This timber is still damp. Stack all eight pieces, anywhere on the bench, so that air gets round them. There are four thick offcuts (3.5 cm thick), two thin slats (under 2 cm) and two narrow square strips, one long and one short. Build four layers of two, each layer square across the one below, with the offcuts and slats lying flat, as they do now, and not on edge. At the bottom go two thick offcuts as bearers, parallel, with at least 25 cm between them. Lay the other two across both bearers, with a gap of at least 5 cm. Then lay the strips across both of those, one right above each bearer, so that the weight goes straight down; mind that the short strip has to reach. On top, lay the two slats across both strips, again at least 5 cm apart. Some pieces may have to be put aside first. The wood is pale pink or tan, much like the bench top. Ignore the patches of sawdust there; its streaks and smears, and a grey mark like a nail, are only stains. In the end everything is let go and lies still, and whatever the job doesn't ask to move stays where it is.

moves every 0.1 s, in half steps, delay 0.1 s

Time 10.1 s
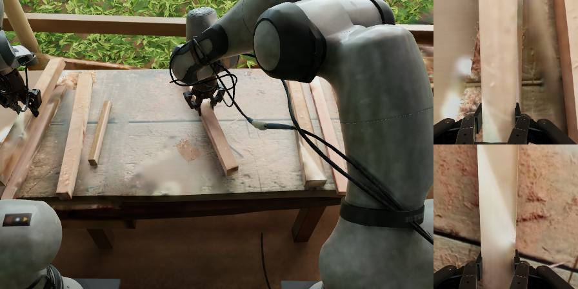C549 R501691448502600501595497530042e547564356 L359684436501600502600499499045e406550349

R593474464497516506490 L594460469495494503490
R593474466497516506490 L594460473495494503490
R593474466497516506490 L593462477497494504490
R592474468499514506490 L592462480497494504490
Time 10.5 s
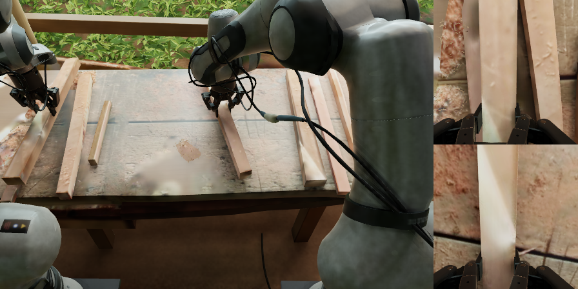C549 R517692446503600500598497521042e553559354 L376682435502600500600498499045e412546347

R590474468499514506490 L592464480499494504490
R590474468499514508490 L592464482499494504490
R590474468499514508490 L590464482501494506490
R590474470499512508490 L590464484501494506490
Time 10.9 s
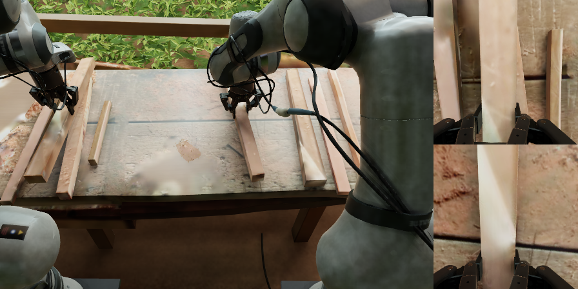C549 R532692445503600500599497512042e558556353 L390681436503600499600497500045e417544345

R590474470499512506490 L589464486501494506490
R586476471499512506490 L589464486501494504490
R581476473499510506490 L587466488501496504490
R551476474499506508490 L585466487501496504490
